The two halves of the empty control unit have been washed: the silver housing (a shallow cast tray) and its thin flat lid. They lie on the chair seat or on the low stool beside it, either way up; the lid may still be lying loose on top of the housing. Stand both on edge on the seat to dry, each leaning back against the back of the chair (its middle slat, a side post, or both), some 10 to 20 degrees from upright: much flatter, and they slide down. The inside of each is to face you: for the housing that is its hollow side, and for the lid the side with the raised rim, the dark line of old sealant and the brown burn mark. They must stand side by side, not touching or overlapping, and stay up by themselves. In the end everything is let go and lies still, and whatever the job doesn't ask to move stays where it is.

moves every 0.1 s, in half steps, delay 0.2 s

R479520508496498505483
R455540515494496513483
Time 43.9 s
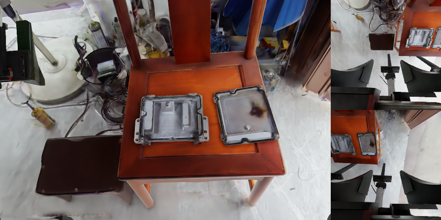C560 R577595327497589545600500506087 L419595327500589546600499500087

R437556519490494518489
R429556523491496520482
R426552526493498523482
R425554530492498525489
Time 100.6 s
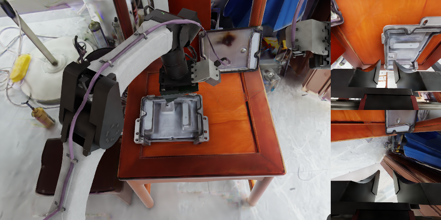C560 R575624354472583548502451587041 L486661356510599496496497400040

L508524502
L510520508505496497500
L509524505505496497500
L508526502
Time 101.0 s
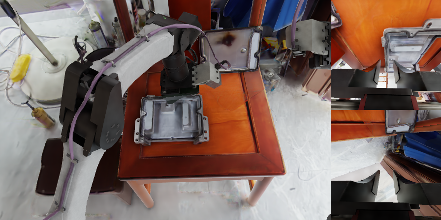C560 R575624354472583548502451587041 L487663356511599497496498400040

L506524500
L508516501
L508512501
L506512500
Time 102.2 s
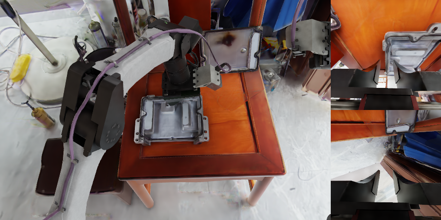C560 R575624354472583548502451587041 L488666356511599498497498400020

L501504503502500501487
L500504500500500500487
L500504500500500500487
L500498500
L500494500
L499468502504502499490
L498444506506502500490
L496418518522506497490
L492394531537510495490
L488374542552512494490
L488358555564514491490
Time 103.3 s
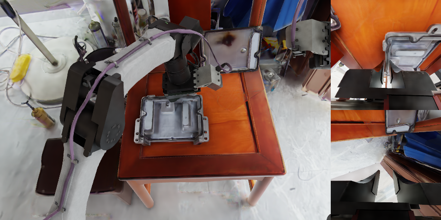C560 R575624354472583548502451587041 L488665356511599500497500400014

L489352566570512491490
L491354573573510490490
L490362575574508493490
L490366577575506495490
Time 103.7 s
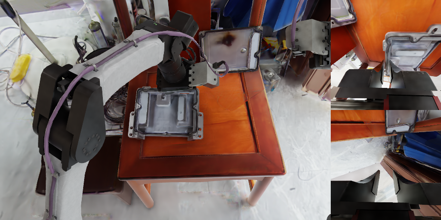C560 R575624354472583548502451587041 L485655359514597520492521403014

L491366579578504494490
L492360584582502493490
L497368573568502493490
L499364575570500491490
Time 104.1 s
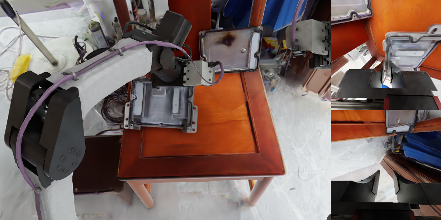C560 R575624354472583548502451587041 L482651363515590540489542410014

L499362580575500491490
L493364578578498492490
L497372573568498493490
L498374577568496491490
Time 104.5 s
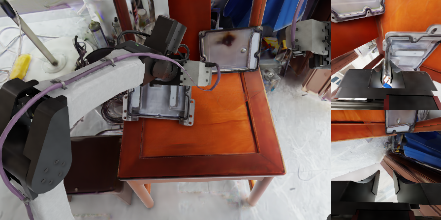C560 R575624354472583548502451587041 L481647366517583554488556418014

L494378576570494491490
L488378574574492493490
L488378576576488491490
L485380577578486492490
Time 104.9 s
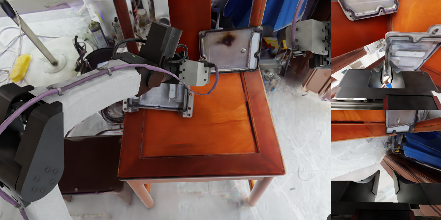C560 R575624354472583548502451587041 L481644372519570569488571431015

L484384575576484491490
L483390572572484492490
L486398563561484493490
L486414556551486493490
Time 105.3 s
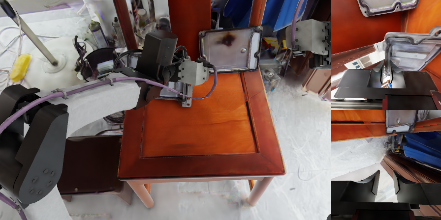C560 R575624354472583548502451587041 L481641377518555582490584446015

L484426549540488494490
L483434545535488495490
L482440542531488495490
L480446542529488495490
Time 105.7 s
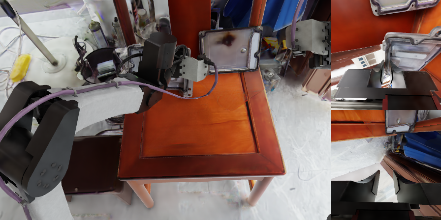C560 R575624354472583548502451587041 L481638381518543588492590457015

L478452541527488496490
L479454537525490495490
L479456533522490497490
L478456529518490495490
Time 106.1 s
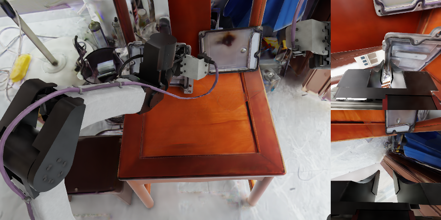C560 R575624354472583548502451587041 L482638383517539590492592462015

L479456527518490497490
L479456527516490497490
L479456527516490497490
L481458525516490497490
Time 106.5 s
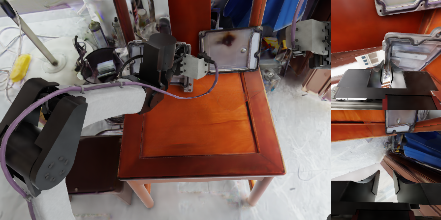C560 R575624354472583548502451587041 L481638384517538591492593463015

L485458520516492497490
L493460515514494496490
L501462509511498497490
L506464506509500497490
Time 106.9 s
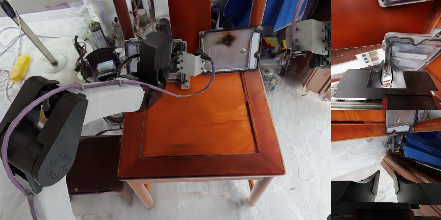C560 R575624354472583548502451587041 L478637386513536592494593465015

L509466505509500497490
L509472505508502496490
L508478502507502498490
L508482501
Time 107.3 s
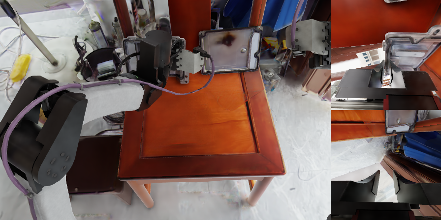C560 R575624354472583548502451587041 L478635387512534593495594467014

L506486500
L507488498
L504490499
L504490499
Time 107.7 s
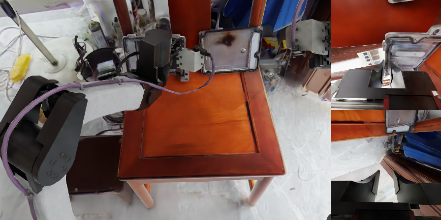C560 R575624354472583548502451587041 L478634387512532594495595468014

L503492499
L503492499
L500492500
L500494500
L500494500
L503494499
L500494500
L501498504
L499504508
L502504507
L504512506
L504522506
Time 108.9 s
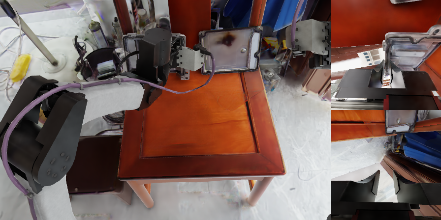C560 R575624354472583548502451587041 L478633388513531594495595470014

L503530505
L503536505
L503538503
L503542503493502502490
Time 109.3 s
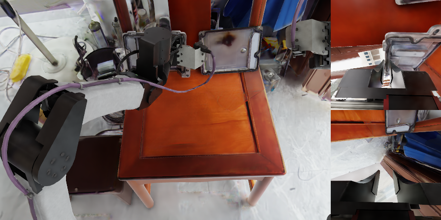C560 R575624354472583548502451587041 L479632388513529595496596472014

L501544503493502502490
L501546503492502504490
L501546503491502503490
L502548501491502503490
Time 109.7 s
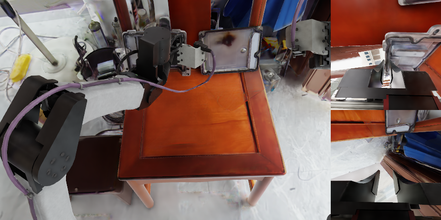C560 R575624354472583548502451587041 L479631389513528595497596473014

L502544501491502503490
L500530500493502502490
L500514500
L499508497
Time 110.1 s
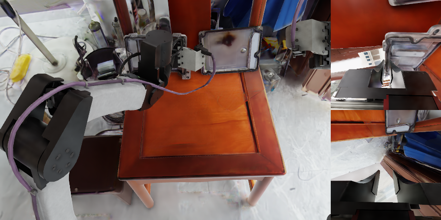C560 R575624354472583548502451587041 L479636389513530594495595470014

L498508499
L499506497
L499508497
L499508497
L499506497
L499508497
L499506497
L499506497
L499506497
L499506497
L499506497
L499506497
L499506497
L499506497
L499506497
L499504497498500499514
L499502497498500499508
L499500496498498499528
L500498494499498502519
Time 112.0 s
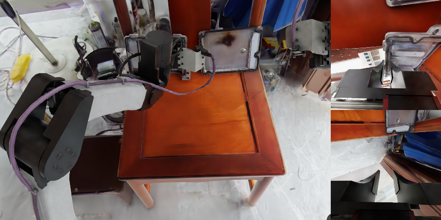C560 R575624354472583548502451587041 L479636389514530594496595470024

L501498492499498504513
L501498492
L500494487
L498492480
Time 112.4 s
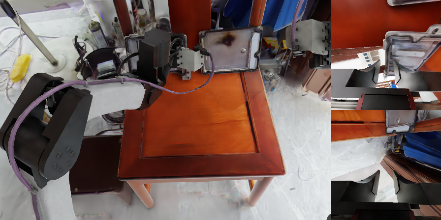C560 R575624354472583548502451587041 L479636389515531594496595470042

L498488474
L499484470
L502476463
L500474456
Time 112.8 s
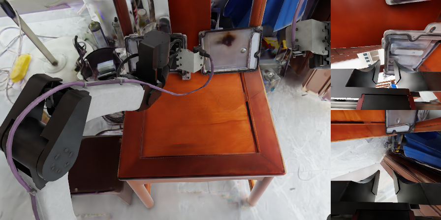C560 R575624354472583548502451587041 L478636388515531594496595469042

L487472437499494504500
L479470424499496504500
L465468415498494506500
L456468416498494506500
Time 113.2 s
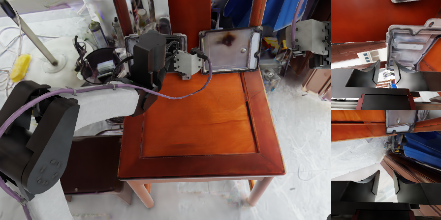C560 R575624354472583548502451587041 L477632381516530594497595470042

L462478435498492508500
L464488438495492509500
L463498439492492510500
L460504436490492511500
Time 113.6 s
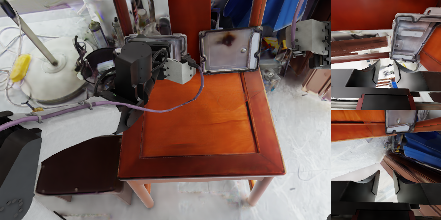C560 R575624354472583548502451587041 L471624372517526595499596474042

L469504452491492510500
L473506460492492510500
L476514463491492510500
L474518462490494511500
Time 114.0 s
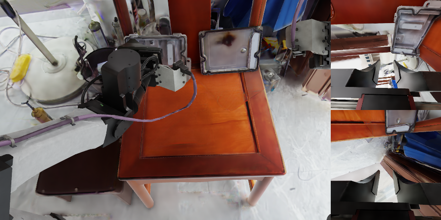C560 R575624354472583548502451587041 L467621366517526595499596474042

L476512465491494510500
L479510468492494510500
L483514469492494510500
L482516471491494510500
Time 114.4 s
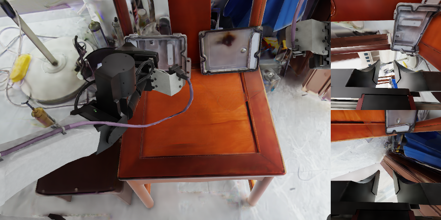C560 R575624354472583548502451587041 L465620362517527595499596473042

L482516471491494510500
L485516474491494510500
L488518479492494510500
L489522482491494510500
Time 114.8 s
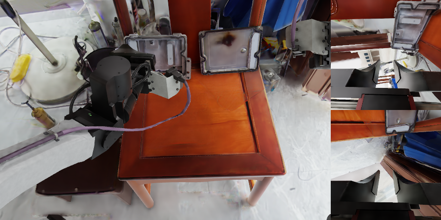C560 R575624354472583548502451587041 L464619360517527595499596473042

L490524484491494510500
L490520484492494510500
L490518484492494510500
L489516488493494508500
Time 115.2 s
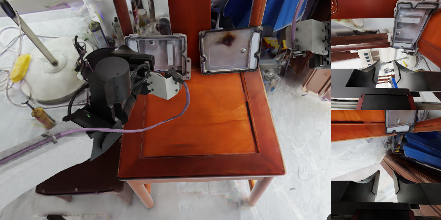C560 R575624354472583548502451587041 L464620359517528595498596472042

L490510491496494507500
L496504494498496506500
L497502497
hold
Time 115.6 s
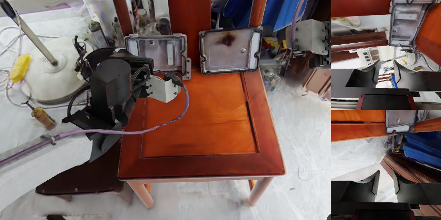C560 R575624354472583548502451587041 L462622358513531594496595469042

hold
hold
hold
hold
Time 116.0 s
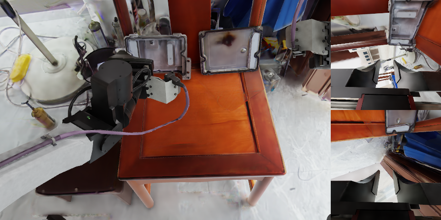C560 R575624354472583548502451587041 L462622357512531594496595469042

hold
hold
hold
hold
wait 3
